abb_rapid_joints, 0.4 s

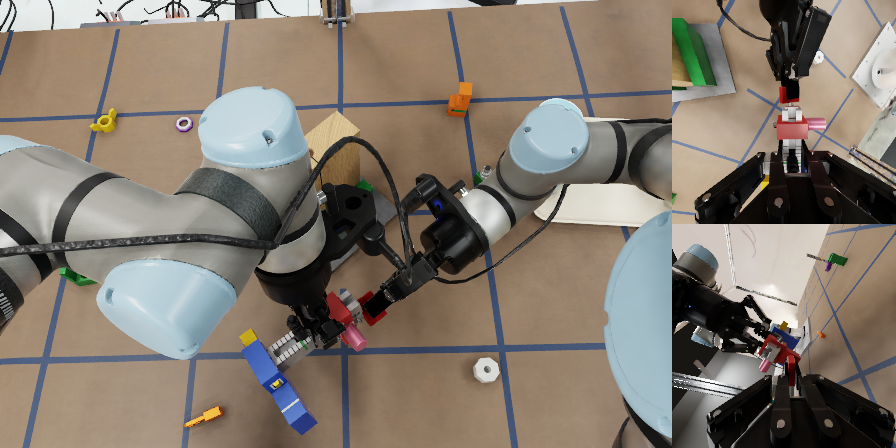R joints 88 -60 104 -48 -40 257, 342 -45 164, -61 80 -3, 23 14 -96, 11. L joints -115 -92 -108 -83 80 32, 307 27 206, -26 -8 -96, -80 -54 27, 27. Camera 170 -22 809, 41 3 -91, -2 -100 -4
T_ROB_R: MoveAbsJ [88.2,-59.6,104.2,-48.4,-40.2,257.3], vmax, fine, tool0;
T_ROB_R: g_MoveTo 10.7;
T_ROB_L: MoveAbsJ [-115.2,-91.6,-107.6,-83.2,80.0,32.1], vmax, fine, tool0;
T_ROB_L: g_MoveTo 27.2;

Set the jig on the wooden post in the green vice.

T_ROB_R: MoveAbsJ [88.1,-58.2,103.9,-46.1,-39.8,296.6], vmax, fine, tool0;
T_ROB_R: g_MoveTo 0.0;
T_ROB_L: g_MoveTo 0.1;
